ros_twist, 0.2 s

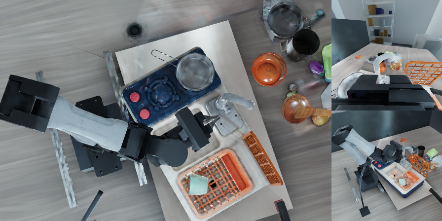R 283 -59 194, 94 23 -26, 24 -97 -1, 3. Camera 126 -181 1525, 4 13 -99, 95 -30 0

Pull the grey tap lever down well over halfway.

twist: {linear: {x: 0.083, y: 0.018, z: 0.001}, angular: {x: 0.02, y: 0.01, z: 0.00}}
gripper: {position: 0.000}
